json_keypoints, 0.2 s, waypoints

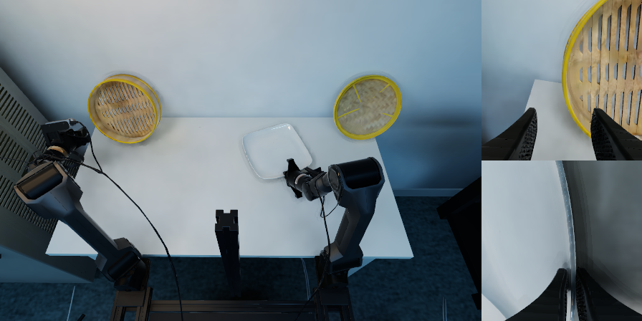R 344 -204 15, 66 22 -72, -68 -23 -70, 7. L 439 541 174, 93 2 -36, 7 -99 11, 41. Camera -194 -36 920, 55 1 -83, -1 -100 -1
{"right": {"points": [264.9, -231.2, 100.5, 353.6, -201.1, 24.2, 335.1, -207.5, 5.1]}, "left": {"points": [326.6, 538.3, 217.1, 440.7, 510.8, 177.6, 436.5, 571.6, 170.7]}}

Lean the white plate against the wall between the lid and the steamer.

{"right": {"points": [266.1, -231.1, 102.5, 353.0, -201.2, 24.7, 339.6, -205.7, 10.6]}, "left": {"points": [326.6, 538.3, 216.9, 440.8, 510.3, 177.6, 436.5, 572.1, 170.6]}}
